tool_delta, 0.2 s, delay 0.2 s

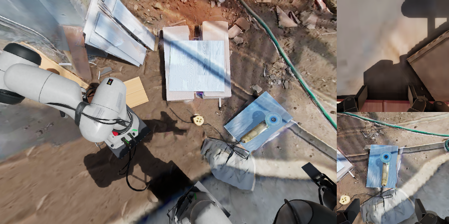R 469 544 -75, 37 87 33, 68 -1 -73, 90. L -625 1193 304, -3 100 1, -37 -2 93, 71. Camera 1199, 0 97 24, 100 0 0

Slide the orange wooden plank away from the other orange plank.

L452485509503498492499
